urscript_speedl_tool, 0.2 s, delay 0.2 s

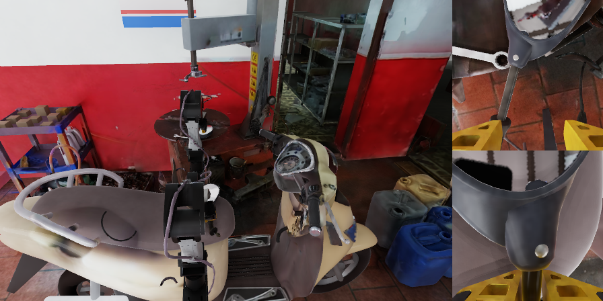R -64 774 715, 31 89 34, 94 -34 2, 10. L -164 723 1372, -1 94 35, 99 6 -13, 38. Camera 817, 0 53 85, 100 0 0

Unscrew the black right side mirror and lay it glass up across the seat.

speedl(in_tool([0.000, 0.000, 0.000, 0.00, 0.00, 0.00]), a=5) # right
rq_move(255) # right
speedl(in_tool([0.006, -0.005, 0.001, 0.04, 0.02, -0.01]), a=5) # left
rq_move(152) # left
